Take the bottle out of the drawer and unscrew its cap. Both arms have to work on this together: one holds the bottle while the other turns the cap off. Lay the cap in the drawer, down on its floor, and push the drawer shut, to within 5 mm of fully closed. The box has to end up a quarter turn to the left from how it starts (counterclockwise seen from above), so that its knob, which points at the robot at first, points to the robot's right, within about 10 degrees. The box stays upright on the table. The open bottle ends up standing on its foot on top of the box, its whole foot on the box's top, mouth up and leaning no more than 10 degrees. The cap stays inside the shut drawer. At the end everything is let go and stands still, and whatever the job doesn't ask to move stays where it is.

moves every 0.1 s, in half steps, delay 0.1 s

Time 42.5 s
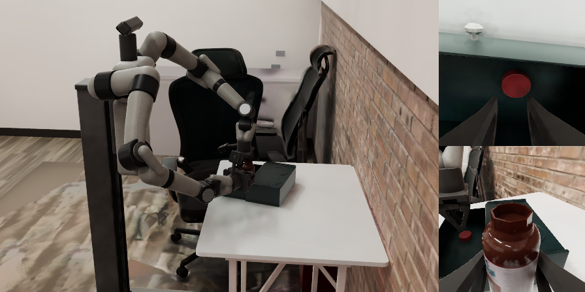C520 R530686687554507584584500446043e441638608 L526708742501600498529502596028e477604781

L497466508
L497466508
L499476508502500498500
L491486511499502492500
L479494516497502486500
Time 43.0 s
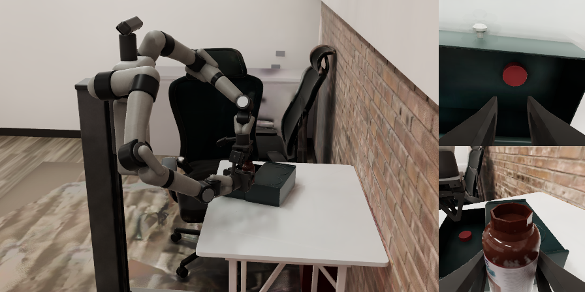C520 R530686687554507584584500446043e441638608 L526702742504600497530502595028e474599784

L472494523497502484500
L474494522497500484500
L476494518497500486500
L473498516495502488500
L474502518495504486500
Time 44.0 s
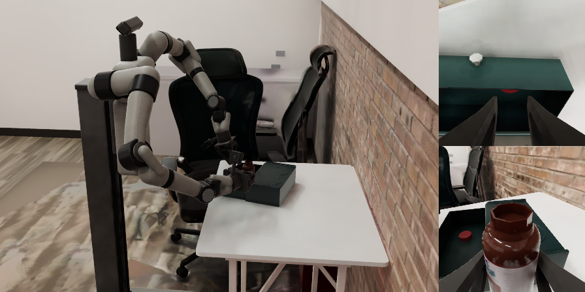C520 R530686687554507584584500446043e441638608 L515701748530595488534501594028e458591796

L484530505495502488500
L484532505495502488500e485522511
L487532507495502486500
L490520505497502492500
L504510500
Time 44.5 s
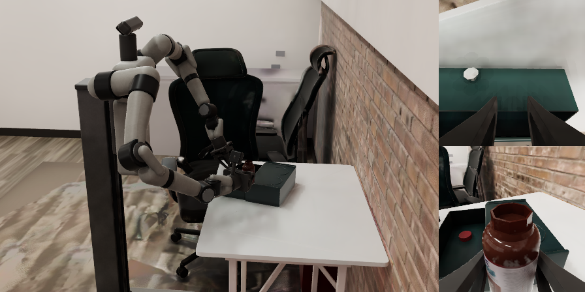C520 R530686687554507584584500446043e441638608 L513708749541590484536501593028e456595798

L520506496
L528508493500500498500
L533506489
L527508489498500498500
L529508489
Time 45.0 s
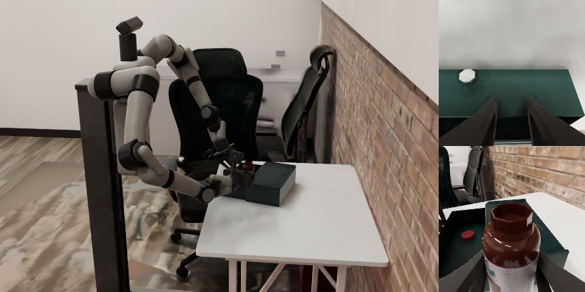C520 R530686687554507584584500446043e441638608 L518709747543589483537500593028e458598797

L527508489
L517506492
L517502490
L521502492
L531500491
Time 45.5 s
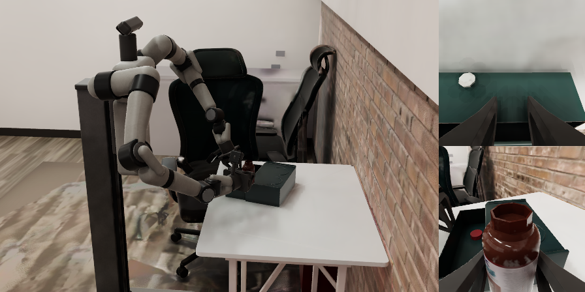C520 R530686687554507584584500446043e441638608 L522710745543589483537500593028e461601795

L531500489
L529500489
L529500487
L531498487
L527498489
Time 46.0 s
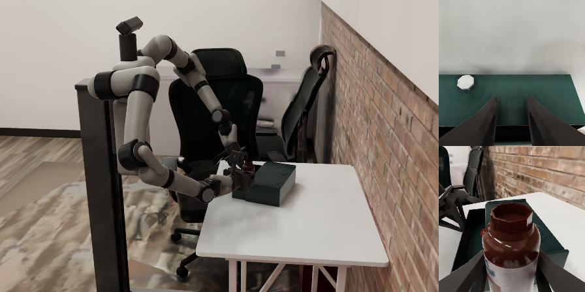C520 R530686687554507584584500446043e441638608 L530711742543589483537500593028e465605792

L527498489
L529498489
L533496487
L533494487
L533494487
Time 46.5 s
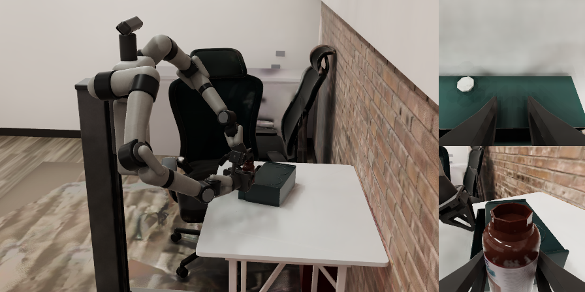C520 R530686687554507584584500446043e441638608 L535712740543589483537500593028e468607790

L527494489
L525494490
L525496492
L520496494
L510494497
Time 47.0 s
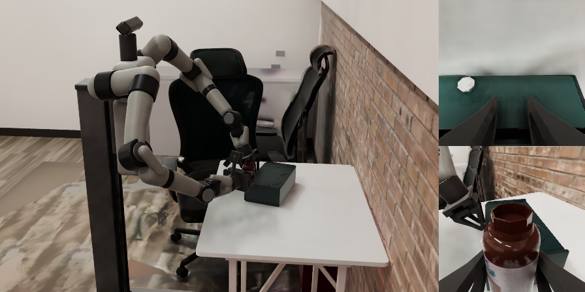C520 R530686687554507584584500446043e441638608 L540712738543589483537500593028e470609788

L500484504
L499474510
L497466514
L495474516e486484517
L497478516e489488513
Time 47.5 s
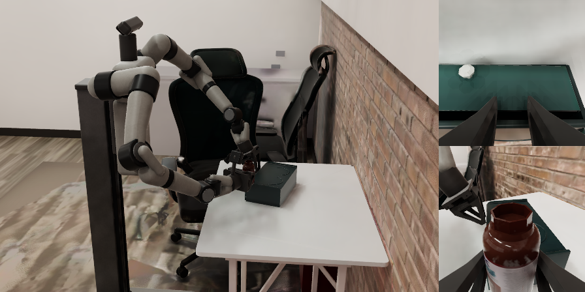C520 R530686687554507584584500446043e441638608 L541707739543588482537501593028e470606789

L506478518502500504500
L508476523503500506500
L516468519501498506500
L518466518
L514470521502498504500
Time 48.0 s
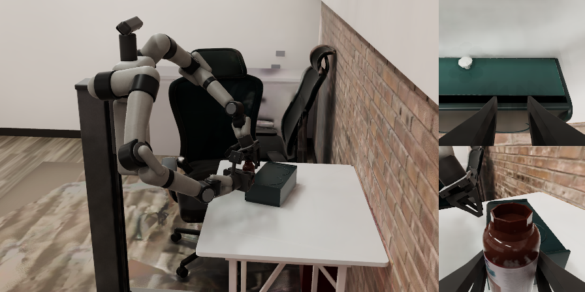C520 R530686687554507584584500446043e441638608 L541701742540590483538501593028e469603790

L518476520503500508500
L528480516503500508500
L535480511503498506500
L530482499501500508500
L528484503501500508500
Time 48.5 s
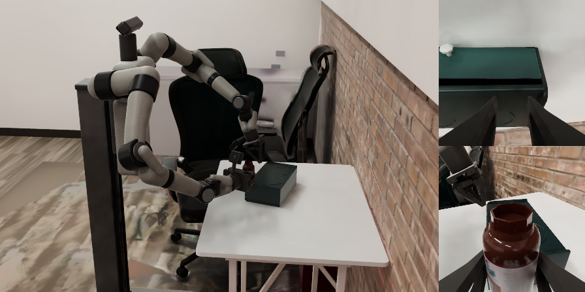C520 R530686687554507584584500446043e441638608 L546698746534593486537500593028e472601788

L531482507503500506500
L522486504501500506500
L526490502500500504500
L530492503502500504500
L532494501502500504500
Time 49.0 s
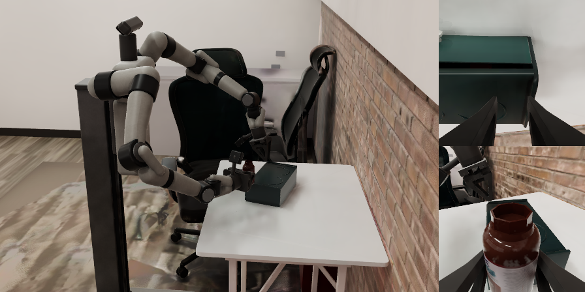C520 R530686687554507584584500446043e441638608 L551696747529595487537501593028e476602784

L530492497500500504500
L526494498
L522494500502500504500
L520494502
L522492498
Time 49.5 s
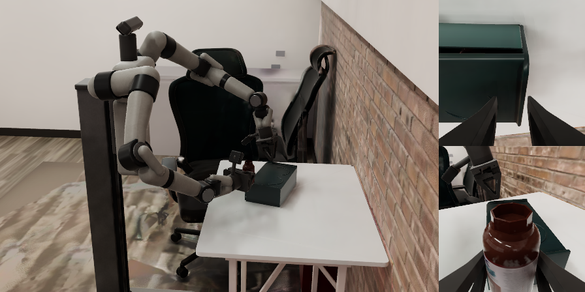C520 R530686687554507584584500446043e441638608 L557696748526596489537500593028e480604779

L518492498500500502500
L512494501
L512494501
L514494501500500502500
L514494503
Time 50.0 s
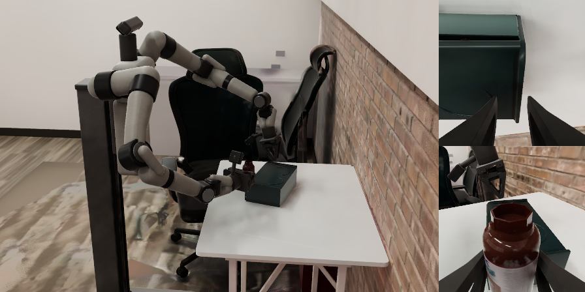C520 R530686687554507584584500446043e441638608 L560696748525596490537500593028e483605775

L514492499
L512492499500500502500
L512494501
L514494501500500502500
L512494499
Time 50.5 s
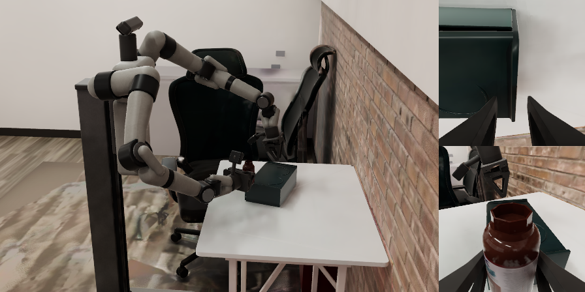C520 R530686687554507584584500446043e441638608 L563696748524597490537500593028e485606771

L512494499500500502500
L512494499
L514492499500500502500
L512494499
L508492499
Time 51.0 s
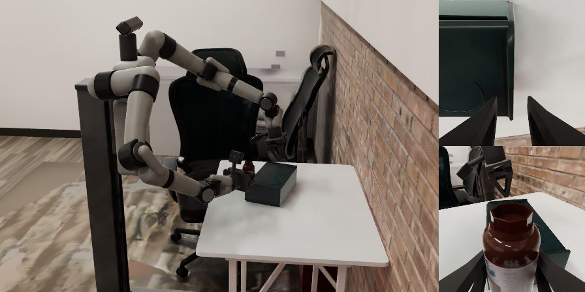C520 R530686687554507584584500446043e441638608 L566697748523597491537500593028e487607767

L504494498e507490487
L502494502e505488489
L502492498
L501492494
L502496498
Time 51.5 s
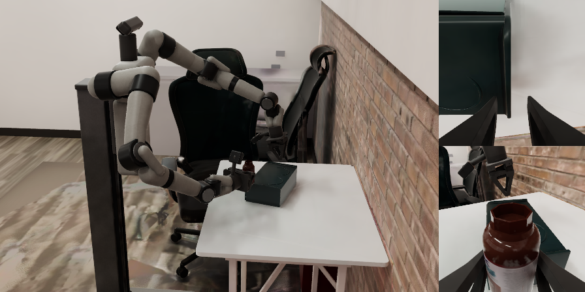C520 R530686687554507584584500446043e441638608 L566696749522597491537500593028e488606765

L502496500
hold
hold
hold
hold
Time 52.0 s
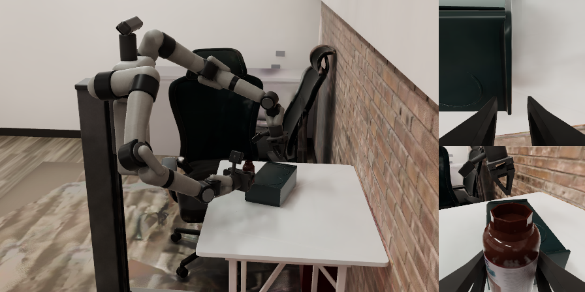C520 R530686687554507584584500446043e441638608 L566695748523597490537501593028e488605765

hold
L498506500500500502493
L498510498500500502493
L500512498502502500495
L498512498
L498512502
L498514502e503500490
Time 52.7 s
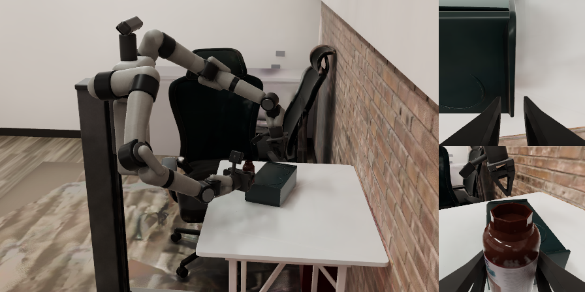C520 R530686687554507584584500446043e441638608 L566696747522597490537501593021e489606764

L498516502e503498488
L498512498
L505504493
L504506498
L502510500
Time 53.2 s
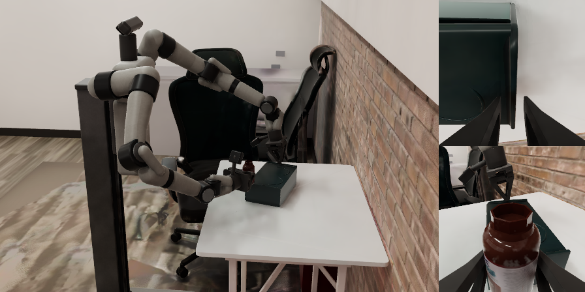C520 R530686687554507584584500446043e441638608 L565700747522597490537501593021e489606762

L502510502
L500512502
L500510502
L500506502500500500478e503498490
L502502500500500500478e503496490
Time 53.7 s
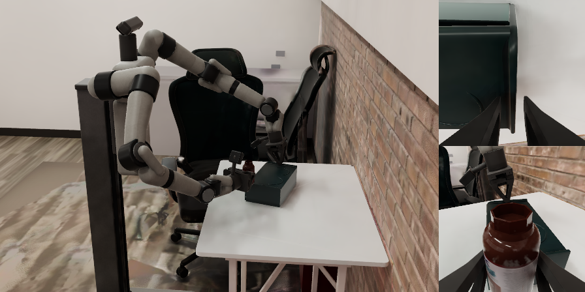C520 R530686687554507584584500446043e441638608 L565701748522597490538501593015e489607761

L500500498500500500491
L502500498
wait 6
L502494500
L502490500
L490492505500492500496
L482492504500482500496
L477492514502476500496
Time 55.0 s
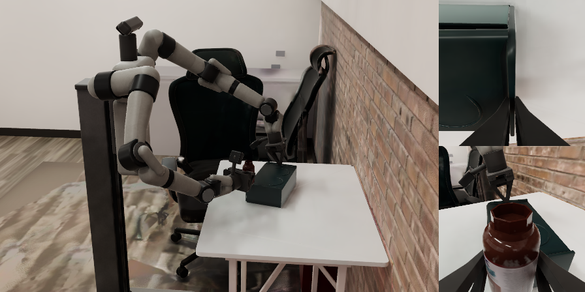C520 R530686687554507584584500446043e441638608 L564702746522597490534502594004e489606763

L474492522502472500496
L476492522502472498496
L478494518502472498496
L475496514502472500496
L475496512500474500496
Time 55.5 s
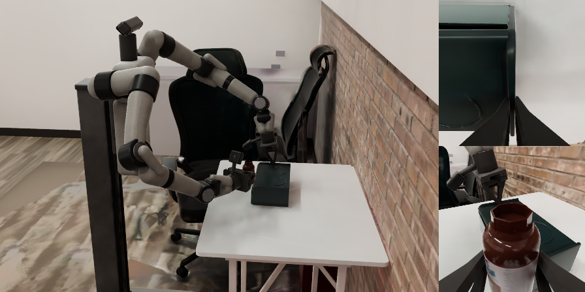C520 R530686687554507584584500446043e441638608 L557701748523597496512501599004e483603773

L473498511500474500496
L471498509502470500496
L472498507502472500496
L472498505500474500496
L472498507500472500496
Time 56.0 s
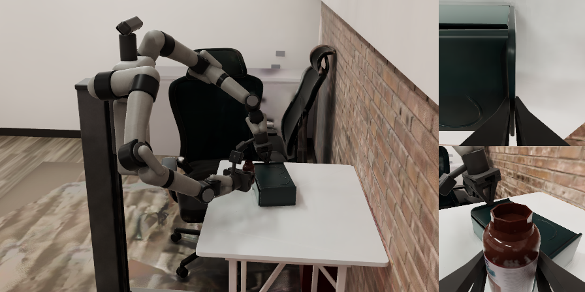C520 R530686687554507584584500446043e441638608 L550701748523597502487501599004e478601781

L472498505502472500496
L472498501502472500496
L470498499500472500496
L472498499500472500496
L474498496500472502496
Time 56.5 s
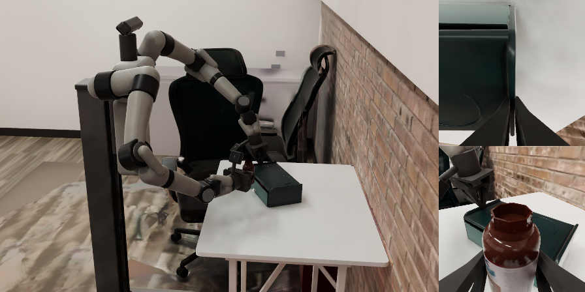C520 R530686687554507584584500446043e441638608 L543701746523597508463501593004e474599785

L473498494500472502495
L473498494500474500495e485508513
L471500493502474500496e487510513
L475500490500470500496
L475500490500472502496
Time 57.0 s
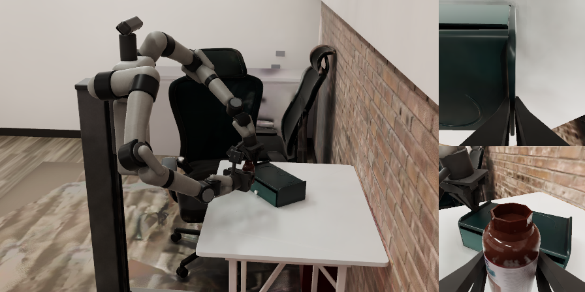C520 R530686687554507584584500446043e441638608 L538701744521597512444501583004e472600787

L477498488500474502496
L477498486502472502496
L476500482500474502496
L478502480500476502495
L480502478500478502496
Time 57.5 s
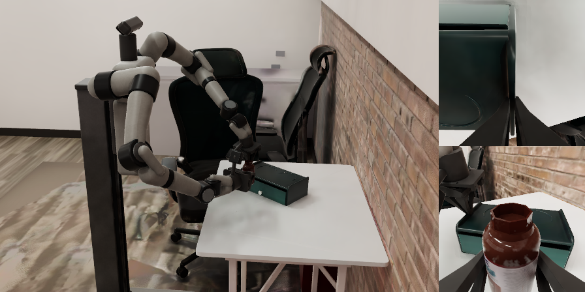C520 R530686687554507584584500446043e441638608 L533701741517597518426501567004e472602787

L482500482500480502496
L482500484498484502496
L487500489500490502496
L489502489500490500496
L489502489500488500496
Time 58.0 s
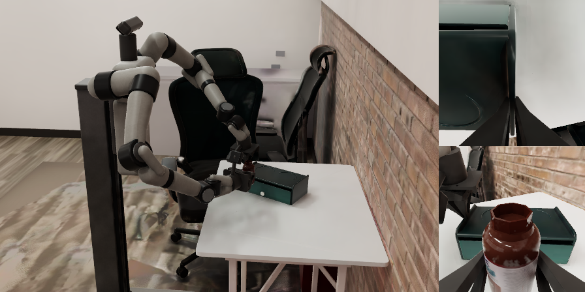C520 R530686687554507584584500446043e441638608 L530701737514597520417501555004e473605785

L489500487500488502496
L489500487500488502496
L489500489500490502496
L489500489500490502496
L489500489500490502496
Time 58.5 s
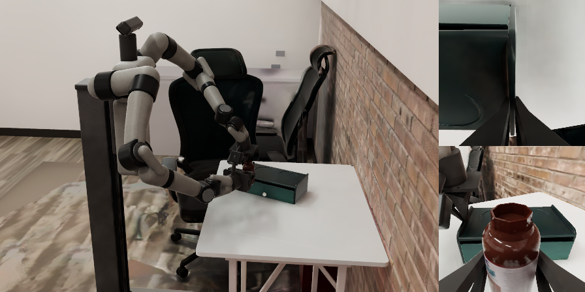C520 R530686687554507584584500446043e441638608 L529701735512597521412501547004e474607783

L491500493
L491500493500496502496
L491500491500492502496
L491500489500490502496
L491500489498492502496
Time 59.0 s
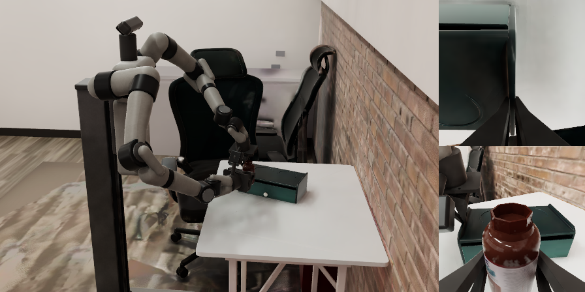C520 R530686687554507584584500446043e441638608 L528701732510597522409501540004e475609782

L491500491498492502496
L491500493500492502496
L495504494
L496508498
L498508500
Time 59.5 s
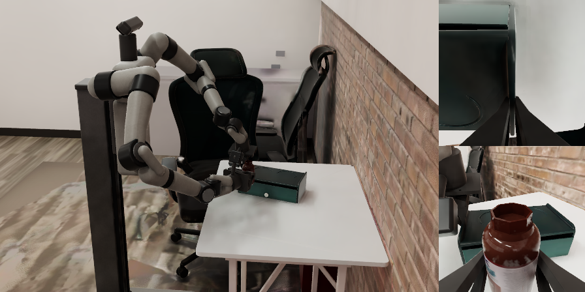C520 R530686687554507584584500446043e441638608 L527701731509597522407500537004e476610781

L498504502
hold
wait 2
L498502502500500500516
L498502502500500500516
L498502502500500500513
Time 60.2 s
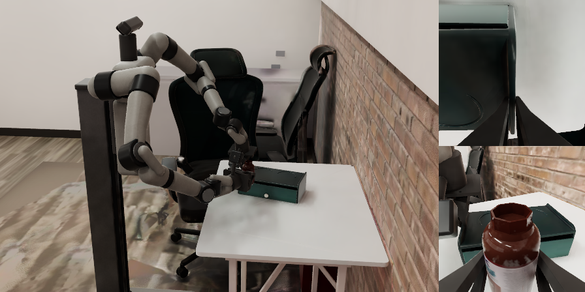C520 R530686687554507584584500446043e441638609 L526701731509597522407500536018e476610781

hold
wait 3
R507500511 L500488500
R514500521 L500478500
R518500526 L500470502
R520498524 L502468504
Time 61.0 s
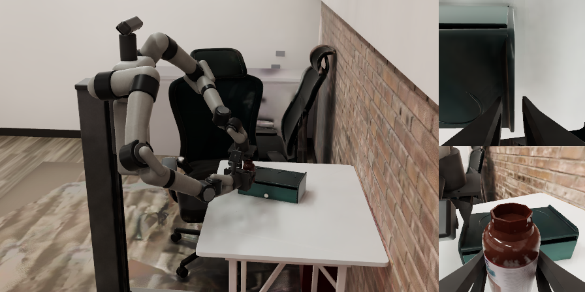C520 R531686689554507584584501446043e441639610 L526700730509597521407501537019e476609781

R522496522 L499474512500502502531
R524496522 L495480516498506504531
R526496524 L494482523498506504518
R524498524 L498478522496506502500
R524496524 L498478518496506502500
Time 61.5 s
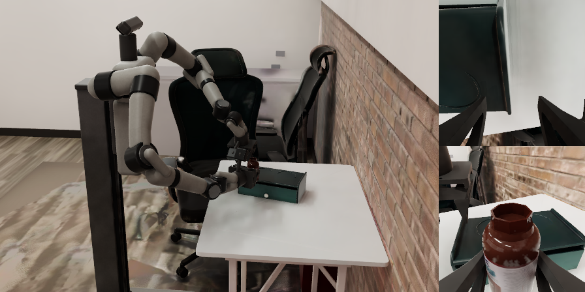C520 R535686695554507584584501446043e444642614 L525695734508598520409499540049e474605785

R524496524 L502478520496506500500
R524496524 L502478518496506502500
R517496514 L501484512
R517496514 L501488514498506500500
R520500518 L497490514496508502500
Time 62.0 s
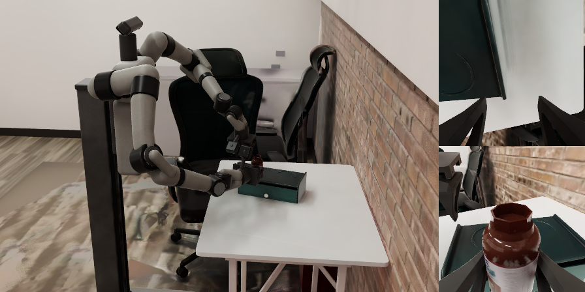C520 R539686701554507584584501446043e448644619 L525691738507598517411498546049e470599789

R522498524 L498486522496508502500
R524494526 L502484524496508500500
R524496524 L500486520496508500500
R524496524 L498486522496508502500
R522496526 L498486522494508503500
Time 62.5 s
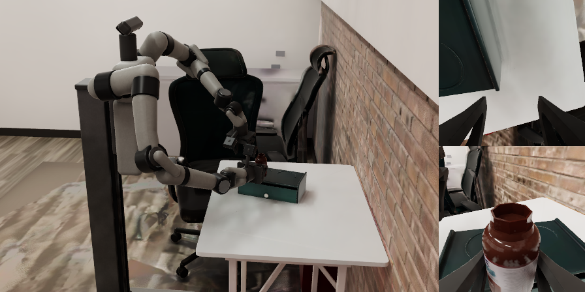C520 R544686707554507584584501446043e451646623 L524689743506599514415498553049e466595792

R516496517 L501488514
R516494517 L501488514498504500500
R520498518 L499488514496508502500
R522498524 L500486520494508503500
R523494528 L502486526496508500500
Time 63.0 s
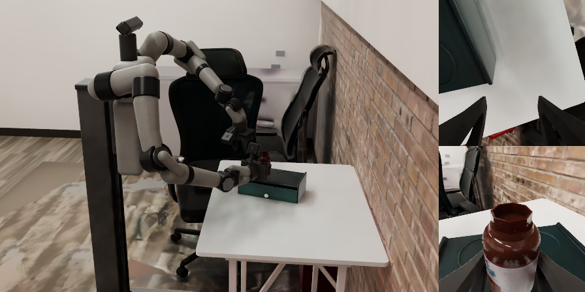C520 R548686711555507583584501445043e454648628 L523687747505599510419498558049e462592795

R521496528 L500486526496508502500
R520496526 L500486526496506502500
R520496526 L503486528496506500500
R516496517 L502490518
R511500513 L502490520498504500500
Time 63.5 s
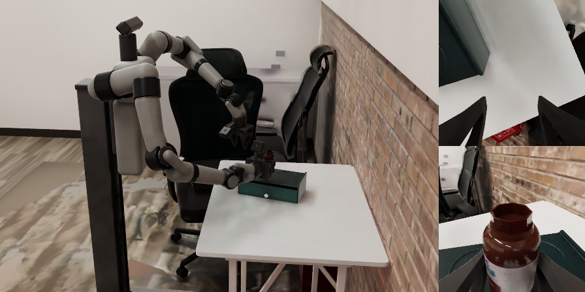C520 R551686716555507583584501445043e457649633 L523685752504600507423498563049e459588796

R509508509 L502488518496508502500
R509510511 L502486526496506502500
R507508513 L502488526496506500500
R507504511 L502488520496506500500
R505502512 L502488518496504502500
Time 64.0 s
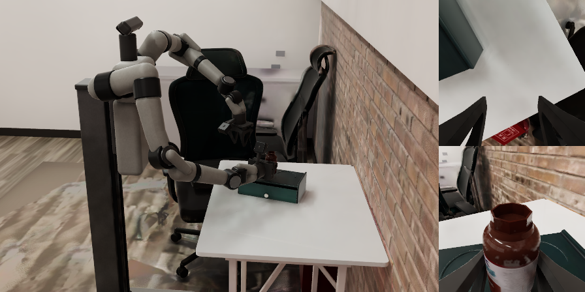C520 R554689718555508583584500445043e459649637 L522683757502600505427499569049e457585797

R503504510 L503488516496504500500
R503506510 L503490516
R503504508 L501492514498504500500
R503502506 L503492510
R501500506 L505490510
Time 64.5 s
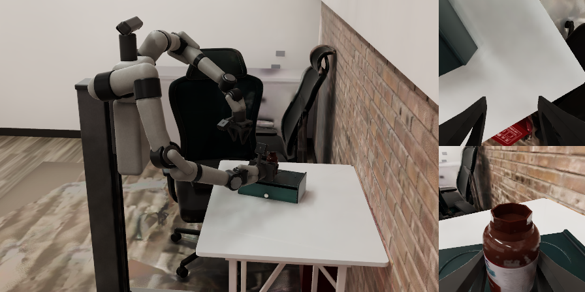C520 R555690720555508583584500445043e460650639 L522682760501600503430499572049e455584798

R500502504 L503490510498502500500
R500504502 L503492512
R500504502 L505492510498502500500
R500504502 L503492508
R498502504 L503490510496502500500
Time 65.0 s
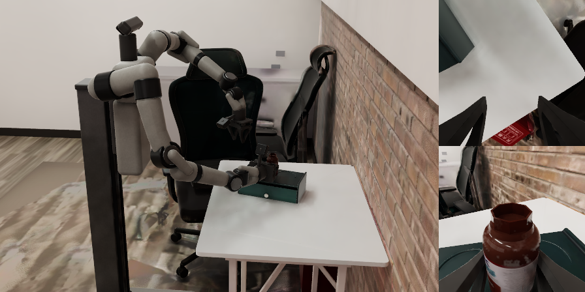C520 R555691720555508583584500445043e460650640 L521681762500600502432499573049e454583798

R498504504 L503490510496504500500
R498504504 L503492510
R500504502 L503492508498502500500
R500502502 L503492510
R500502502 L503492512498502500500
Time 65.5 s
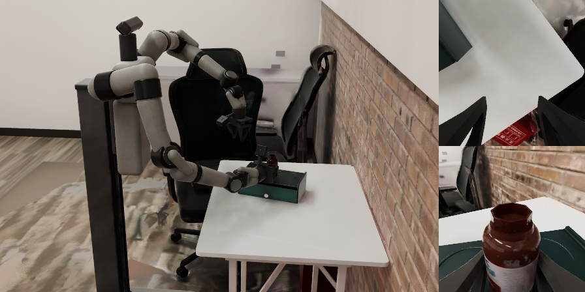C520 R555693720555508583584500445043e460650641 L521680765499600500435499576049e454583799

R498500504 L503494506
L504494502
L504494500
L504496498
L502496498
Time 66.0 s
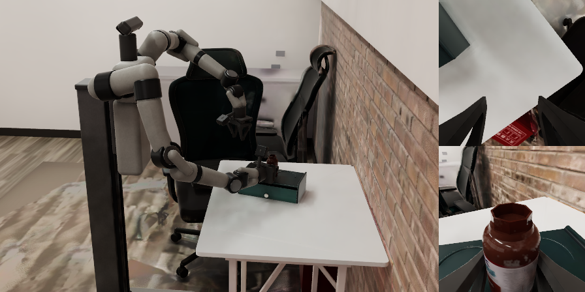C520 R555693720555507583584500445043e460651642 L521680765499600500435499576049e454582799

L502496498
L502496500
hold
hold
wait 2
R500500500500500500540
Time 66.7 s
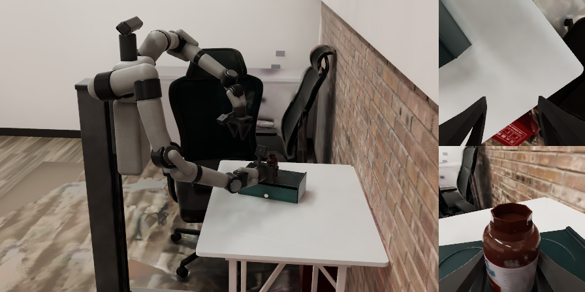C520 R555693720555507584584500445043e460651642 L522679765499600500435500576049e454582799

R500500500500500500540
R500500500500500500540
R500502500500500500521
R500502500500500500506
hold
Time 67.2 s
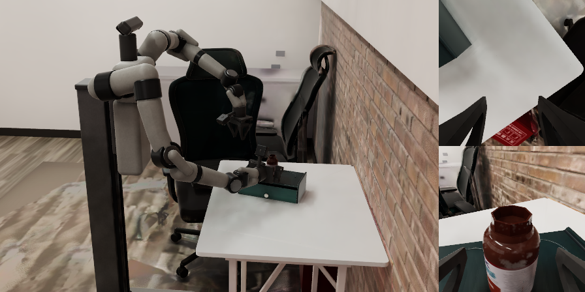C520 R555692720555507584584500445087e460651642 L522679765499600500435500576049e454582799

hold
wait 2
R495498494
R493494489
R488492479
R482492476
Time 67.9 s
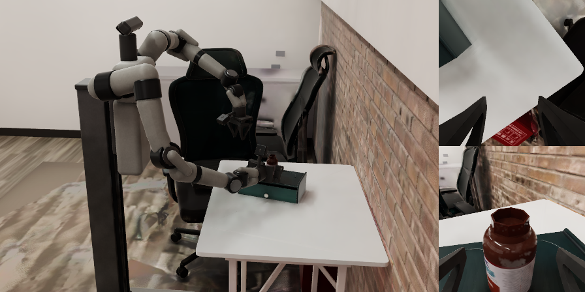C520 R554691719554506584584499446087e459650639 L522679765499600499435500576049e454582799

R481490472
R483492469
R476480462
R472470454
R467458441
